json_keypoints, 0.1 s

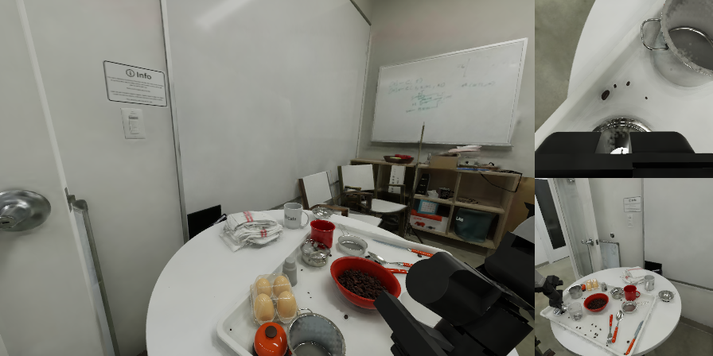R 358 234 29, 36 37 -86, 70 -71 -1, 1. Camera 408 533 426, 62 -75 -24, -77 -64 1
{"arm": {"points": [314.3, 189.9, 131.8, 350.3, 241.4, 29.1, 365.0, 226.7, 29.0]}}

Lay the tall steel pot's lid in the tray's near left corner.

{"arm": {"points": [314.1, 189.7, 131.7, 341.8, 249.6, 29.0, 372.9, 218.2, 28.7]}}
